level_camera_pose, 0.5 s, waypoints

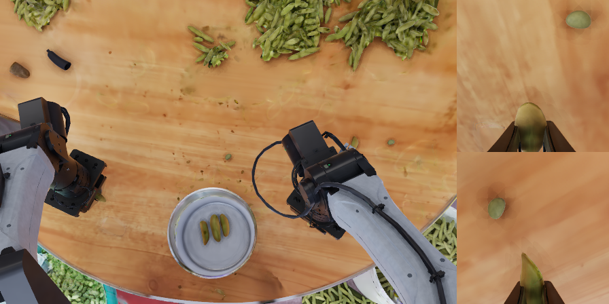R 110 795 102, 2 100 -6, 79 -5 -61, 12. L -298 796 142, 3 100 -7, 41 6 91, 18. Camera 836, -6 96 27, 100 6 0
R527699275502600494579495439012 L426699285503600493541506591018

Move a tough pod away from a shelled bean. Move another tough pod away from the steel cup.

R529699267499600500592500462009 L432698277501600500566499575014
